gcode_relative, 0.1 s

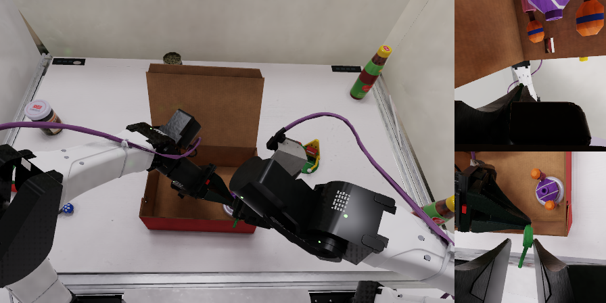R 190 -51 178, 60 24 -76, -12 -92 -38, 28. L 209 -29 126, -36 -75 -55, 84 -52 15, 6. Camera -1 5 702, 51 -4 -86, -2 -100 4

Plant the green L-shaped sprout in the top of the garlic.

T1 G91 G1 X0.3 Y-0.5 Z-0.2
T2 G91 G1 X0.0 Y0.0 Z0.0 A0.0 B0.0 C0.0 S0.0
